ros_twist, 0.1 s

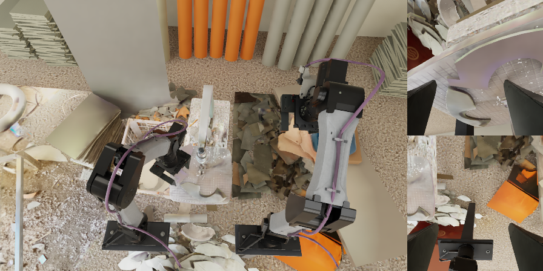R 274 -271 814, 43 2 -90, 0 -100 -2, 87. L 225 101 521, 0 0 -100, 86 -51 0, 84. Camera -123 7 1436, 50 0 -86, 3 -100 1

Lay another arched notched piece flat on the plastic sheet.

right_twist: {linear: {x: 0.000, y: 0.000, z: 0.000}, angular: {x: 0.00, y: 0.00, z: 0.00}}
right_gripper: {position: 0.087}
left_twist: {linear: {x: 0.000, y: 0.001, z: -0.004}, angular: {x: 0.00, y: 0.00, z: 0.00}}
left_gripper: {position: 0.084}
